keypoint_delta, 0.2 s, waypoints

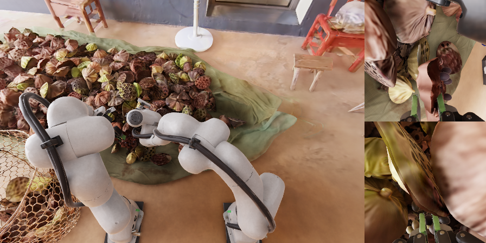R -305 1045 690, -23 82 52, 89 39 -23, 11. L -350 988 526, 66 74 -16, 71 -68 -18, 25. Camera 1153, -1 84 54, 100 1 0

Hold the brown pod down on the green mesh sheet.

R499501500508504497488495502 L500500500482517505518483495
